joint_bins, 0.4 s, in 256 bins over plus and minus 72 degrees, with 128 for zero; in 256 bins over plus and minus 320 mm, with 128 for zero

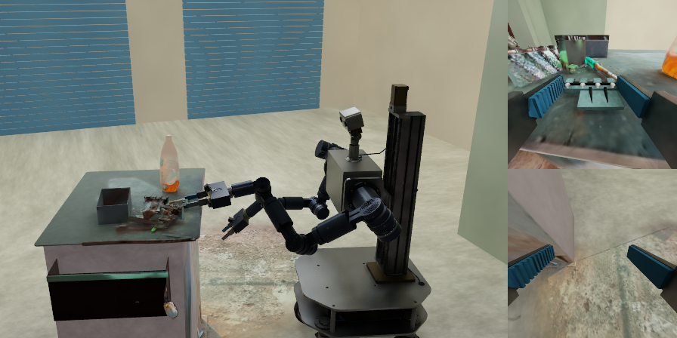R joints 112 -91 74 77 -10 -52 -157, 640 -417 -450, 75 0 -66, -4 -100 -4, 92. L joints -142 -106 139 -78 37 78 -55, 786 199 21, 98 11 -16, 11 -99 -1, 66. Torso joints 227. Base. Camera 671 2029 820, -7 -94 -34, -100 8 0

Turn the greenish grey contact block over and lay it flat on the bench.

128 128 128 128 128 128 128 254 128 132 127 119 126 128 133 69 128 128 128 128
